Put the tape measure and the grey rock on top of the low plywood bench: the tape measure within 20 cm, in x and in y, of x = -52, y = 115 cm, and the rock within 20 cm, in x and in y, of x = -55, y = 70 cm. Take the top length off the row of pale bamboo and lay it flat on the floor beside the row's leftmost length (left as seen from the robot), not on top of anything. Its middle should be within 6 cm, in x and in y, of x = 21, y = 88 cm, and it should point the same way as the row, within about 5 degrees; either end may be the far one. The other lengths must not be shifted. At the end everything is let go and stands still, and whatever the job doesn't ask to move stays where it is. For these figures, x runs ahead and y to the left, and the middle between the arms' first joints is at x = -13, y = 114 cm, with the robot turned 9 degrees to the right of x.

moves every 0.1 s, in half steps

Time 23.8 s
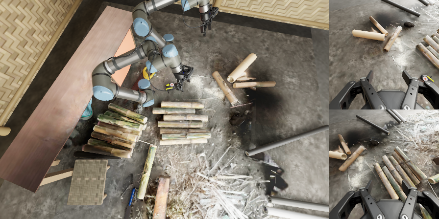C574 R544702350543586474446502416088 L598706484539588473444499417087

R502516476500496504500 L482516484502494508500
R504530452500490510500 L462534468504490514500
R509552418500484516500 L437558443506482524500
R511560406502480518500 L427568435508480526500
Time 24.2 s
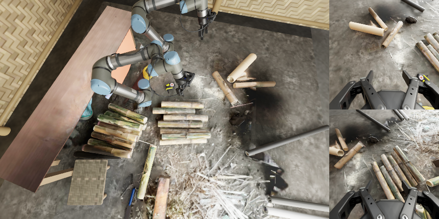C574 R545707341539589476451498413088 L591713477532592478451496413087

R513570390502478520500 L417576423510476530500
R513572386504476520500 L413580421510476530500
R515572382504476520500 L409582417510474528500
R513572382504474518500 L409582417510472526500
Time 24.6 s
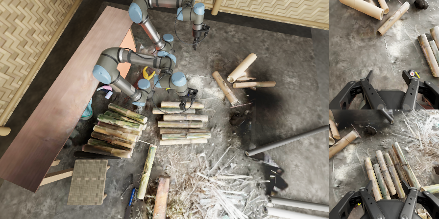C574 R548721320530594484465495406088 L575727463518598487466494406087

R515572382504474518500 L409580415512472524500
R513572382504474518500 L411578415510472522500
R515572382506474518500 L411578415510474518500
R513572382506474518500 L413576413508474516500
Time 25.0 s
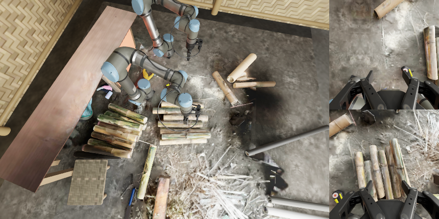C574 R550734299521597491482495402088 L559741447506600496484497401087

R515576384506474518500 L413576411508474512500
R513578386506474516500 L413574409506474510500
R511580398508476514500 L411574407504474506500
R509580408508480512500 L411572407502474504500
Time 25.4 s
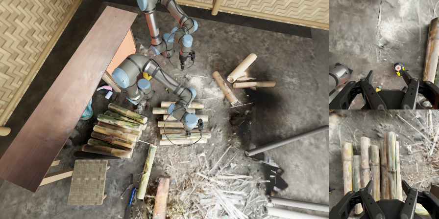C574 R552748279513599497498498400088 L543754431501600500500500400087

R509578432506486510500 L411570407502474502500
R507576448504488508500 L413570405500474502500
R504564472502494504500 L421570411500476502500
R502556484 L427570417500478500500
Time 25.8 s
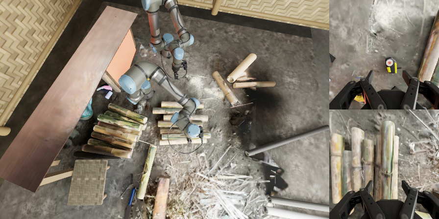C574 R553761271508600501504500400088 L528767415500600500516500401087

R500532496 L443570437500482500500
R500516498 L455572450500486500500
L476564474500492500500
L486560486
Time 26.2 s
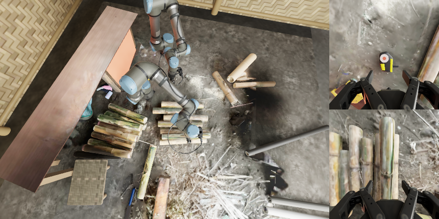C574 R553764270508600501504500400088 L521779406500600500524500403087

L496534498
L498516498
hold
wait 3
L498530500500502500500
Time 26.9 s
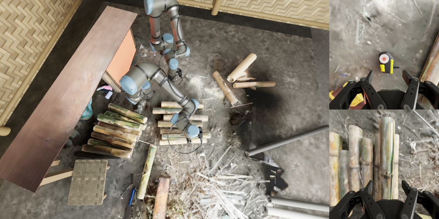C574 R553764270508600501504500400088 L520783406500600500524500403087

L496562500500504500500
L494590502
L494594502500504500500
L496584502
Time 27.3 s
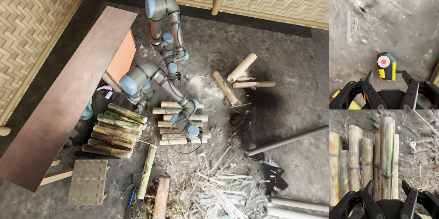C574 R553764270508600501504500400088 L519797406500600500522500402087

L498572502
L498550500
L498538502
L500520502
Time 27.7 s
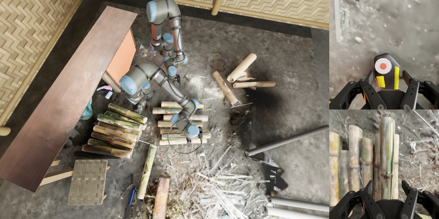C574 R553764270508600501504500400088 L519806406500600500521500402087

L500514502
L500506500500500500460
L500502502500500500460
L500500502500500500460
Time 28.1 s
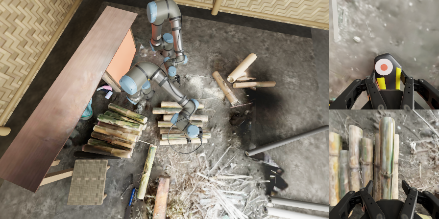C574 R553764270508600501504500400088 L519807406500600500521500402072

L500500502500500500460
L500500500500500500460
L500500500500500500460
L500468500
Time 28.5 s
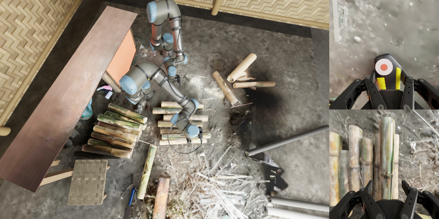C574 R553764270508600501504500400088 L519807406500600500521500402072

L500438500
L496394502
L492376506
L480358518498504500490
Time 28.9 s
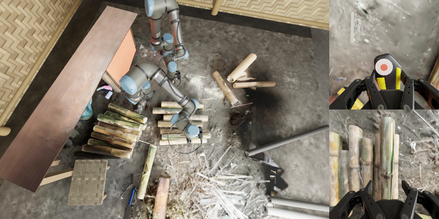C574 R553764270508600501504500400088 L518789408500600501521501402072

L470358528
L454362542498506500490
L444368547500506500490
L433378559500508500490
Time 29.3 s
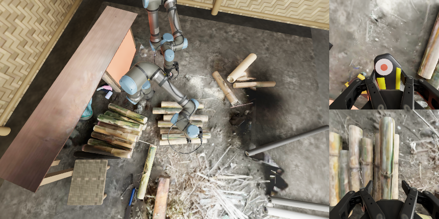C574 R553764270508600501504500400088 L510765415500600500518500402072

L429384563500508500490
L425388569498508500490
L423388567498508500490
L423390569498508500490
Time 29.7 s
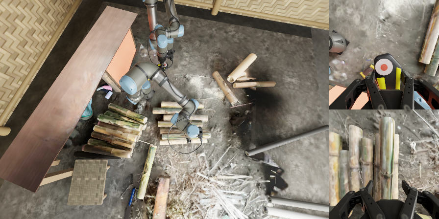C574 R553764270508600501504500400088 L496745428500600500513500401072

L423390569500508500490
L423390571500508500490
L423388569500508500490
L423390569498508500490
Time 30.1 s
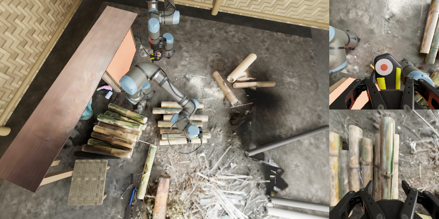C574 R553764270508600501504500400088 L483725441500600500507500400072

L421390569498508500490
L417394571500508500490
L415396571500508500490
L407404571500508500490
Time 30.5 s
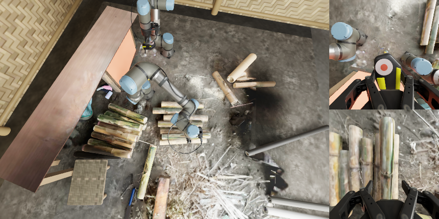C574 R553764270508600501504500400088 L468706453500600500502500400072

L403410571500510500490
L393420571500510500490
L389426569500510500490
L379442567500510500490
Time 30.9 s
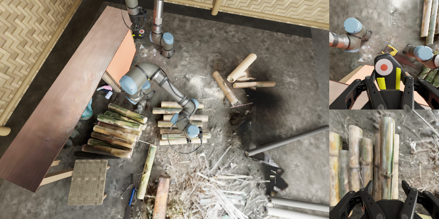C574 R553764270508600501504500400088 L449692466500600500496500400072

L373450565500512500490
L365472561500512502490
L361482557500512502490
L359502551500512500490
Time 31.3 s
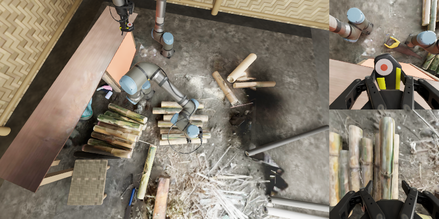C574 R553764270508600501504500400088 L425687477500600500489500401072

L358506547500514500490
L362516545500514500490
L366516543500512500490
L388534537500510500490
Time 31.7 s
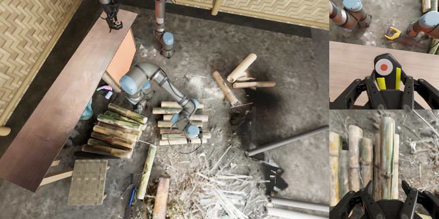C574 R553764270508600501504500400088 L400690485500600500480500402072

L410548527500508500490
L448560515
L472562510
L492548504
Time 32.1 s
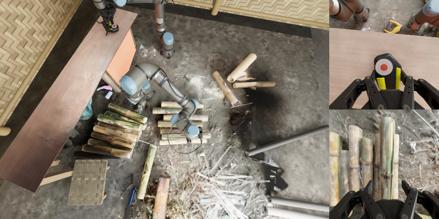C574 R553764270508600501504500400088 L391700487501600500478500403072

L498532502
L500514502500500502515
L500510502500500502515
L500506502500500500515
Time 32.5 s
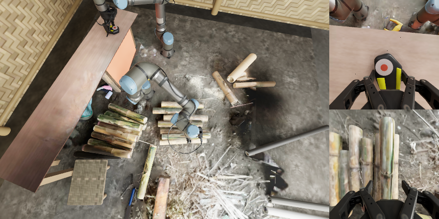C574 R553764270508600501504500400088 L390704488500600500478500403082

L500502500500500500510
hold
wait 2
R500530500 L500474500
R502560500 L500448500
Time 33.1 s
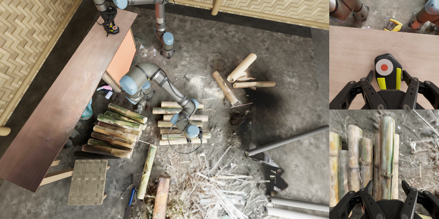C574 R553766270508600500504500400088 L391701488500600500478500403087

R502586500 L498418500
R504588500500502500500 L498410500
R504578500 L498410500
R506568502 L498420500
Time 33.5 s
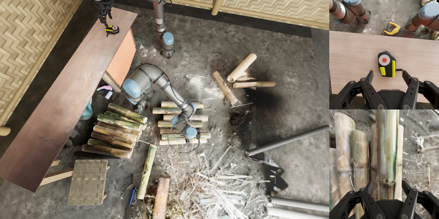C574 R554781270508600500503500400088 L390686488500600500478500403087

R504548502 L498438500
R504538502 L498448500
R502520500 L500472500
R500514502 L500488500
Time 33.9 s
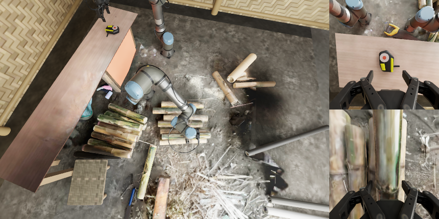C574 R555787270508600500503500400088 L390677488500600500478500403087

R500506502500500500460
R500502502500500500460
R500500500500500500460
R500500502500500500460
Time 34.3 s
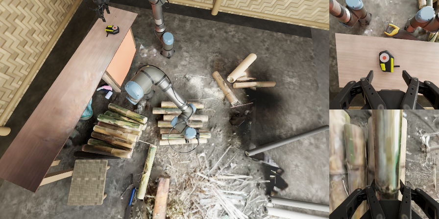C574 R555787270508600500503500400068 L390678488500600500478500403087

R500500502500500500460
R500500502500500500460
R500470504500500500460
R500438506
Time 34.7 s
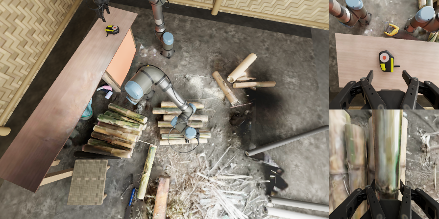C574 R554785271508600501503500400068 L390678488500600500478500403087

R500410536
R501406566
R499432612498500502490
R497458630
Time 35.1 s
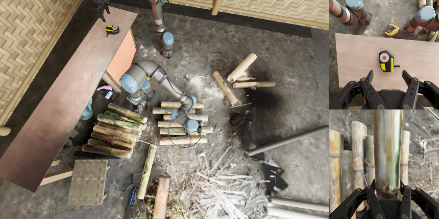C574 R554771284507600500503500400068 L390678488500600500478500403087

R495488646500502504490
R497496646
R498506648500502502490
R498506648498502502490
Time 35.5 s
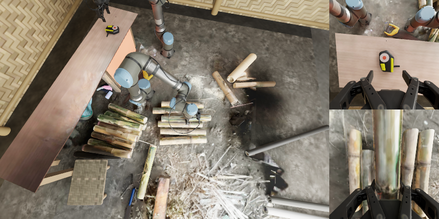C574 R554771311505600500502500400068 L390678488500600500478500403087

R497506646
R497504646500502504490
R497504646
R497506646500502504490
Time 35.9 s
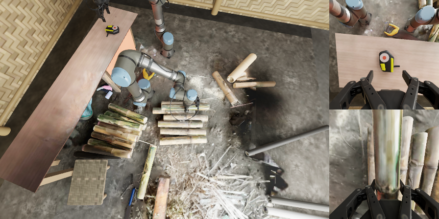C574 R553773338503600500501500400068 L390678488500600500478500403087

R497508648
R497508646500502502490
R497524644500502502490
R497538640
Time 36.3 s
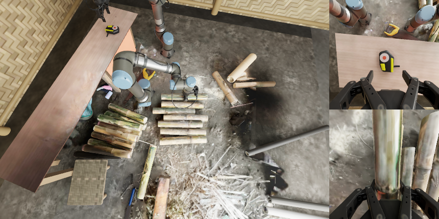C574 R552776364501600500500500400068 L390678488500600500478500403087

R497570616500502502490
R499590592
R497602554
R500598534
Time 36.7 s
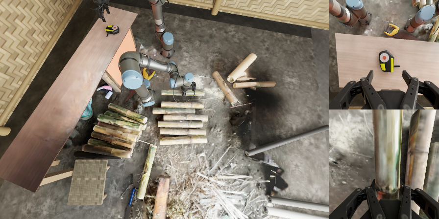C574 R552791379501600500499500400068 L390678488500600500478500403087

R500582510
R500570504
R500546500
R500532500
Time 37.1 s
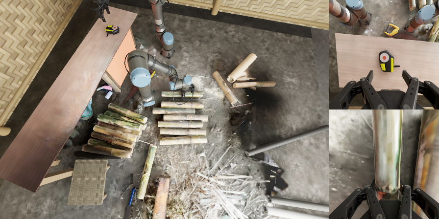C574 R552803380501600500499500400068 L390678488500600500478500403087

R500516500500500502520
R500510500500500502520
R500504500500500500520
R502502500500500498515
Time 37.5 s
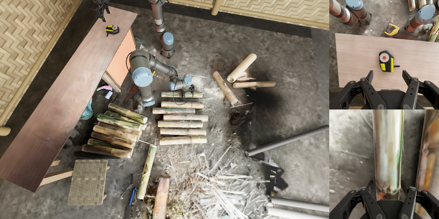C574 R552805380500600500499500400086 L390678488500600500478500403087

hold
hold
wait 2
R500470500
R500440500
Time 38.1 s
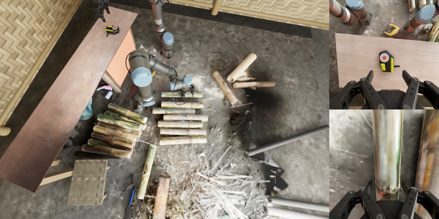C574 R552802380500600500499500400088 L390678488500600500478500403087

R500398498
R500382498
R484370482502494500500
R470370466506486500500
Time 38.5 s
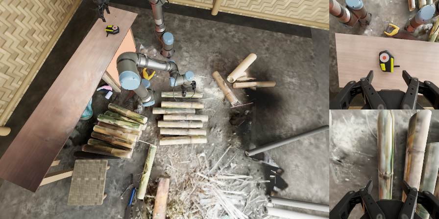C574 R550782378500600500501500400088 L390678488500600500478500403087

R443394435510476498500
R429418417512470498500
R411456401514466498500
R407474397514464498500
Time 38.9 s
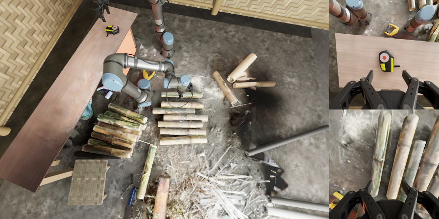C574 R537768363500600508520508402088 L390678488500600500478500403087

R405486395516464494500
R405488395514464494500
R403490397516462494500
R401490399514462494500
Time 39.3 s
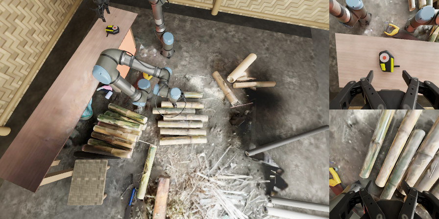C574 R519767344500598517542516411088 L390678488500600500478500403087

R397490403514460490500
R391492409514458490500
R383494419514454488500
R379496427512452488500
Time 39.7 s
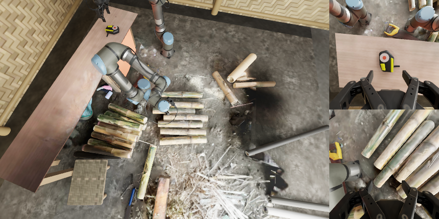C574 R499765328500597526566520427088 L390678488500600500478500403087

R373500443510450484500
R366504455508448484500
R362508479508444482500
R360512495506444482500
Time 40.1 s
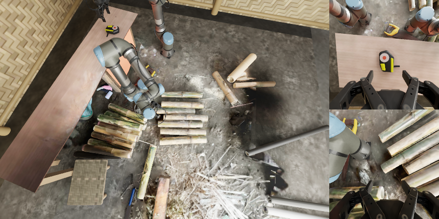C574 R475766321500595532588515454088 L390678488500600500478500403087

R358516513504444480500
R358520521502444480500
R370530529502450482500
R384538531502456484500
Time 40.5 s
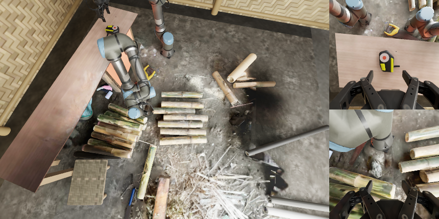C574 R450771325500594534599505486088 L390678488500600500478500403087

R414552533500472490500
R438558533500480492500
R466556532500492498500
R478548526
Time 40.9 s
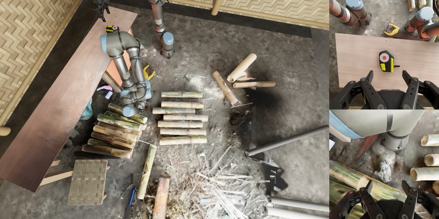C574 R439781331500594534600500498088 L390678488500600500478500403087

R492528514
R496512504
hold
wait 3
R498528510500504498500
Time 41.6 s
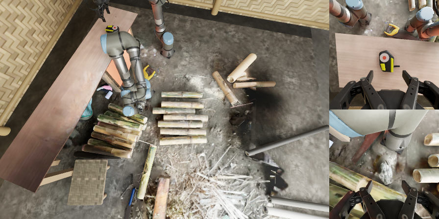C574 R438783332500594534600501497088 L390678488500600500478500403087

R496558522500508498500
R496586536500510498500
R498588536500510500500
R502580532500506500500
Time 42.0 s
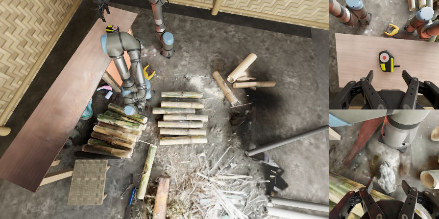C574 R438797337503594533600500492088 L390678488500600500478500403087

R502568526
R502548518
R502536514
R502520508
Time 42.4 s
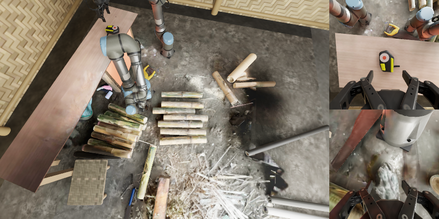C574 R438806340503594533600500491088 L390678488500600500478500403087

R502514508
R500504504502500500460
R500502502502500500460
R500498500502500500460
